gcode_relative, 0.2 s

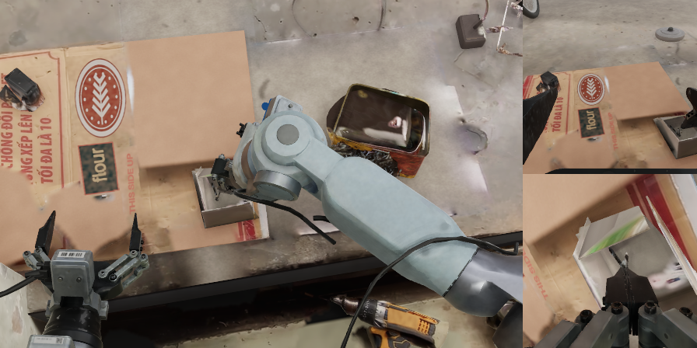R 512 61 48, 22 31 -93, -39 -84 -37, 2. L 418 223 263, 95 -13 -28, -15 -99 -4, 101. Camera 108 53 1078, 38 -5 -92, -14 -99 0

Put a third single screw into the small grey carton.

T1 G91 G1 X-0.3 Y0.4 Z-0.1 A0.0 B0.1 C0.4 S16.7
